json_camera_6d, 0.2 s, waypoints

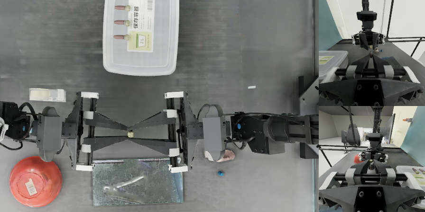R -44 54 716, -99 6 -11, -6 -100 -1, 10. L -66 54 750, 99 7 8, -6 100 -1, 7. Camera 859, 8 -1 -100
{"right": {"position": [-0.044, 0.054, 0.716], "rotation": [0.110, 0.000, -0.994, -0.062, -0.998, -0.007], "gripper": 0.010}, "left": {"position": [-0.066, 0.054, 0.750], "rotation": [0.078, -0.009, -0.997, -0.064, 0.998, -0.014], "gripper": 0.007}}

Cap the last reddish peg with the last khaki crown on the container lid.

{"right": {"position": [-0.045, 0.053, 0.731], "rotation": [0.098, 0.000, -0.995, -0.062, -0.998, -0.006], "gripper": 0.000}, "left": {"position": [-0.066, 0.054, 0.750], "rotation": [0.078, -0.009, -0.997, -0.064, 0.998, -0.014], "gripper": 0.000}}
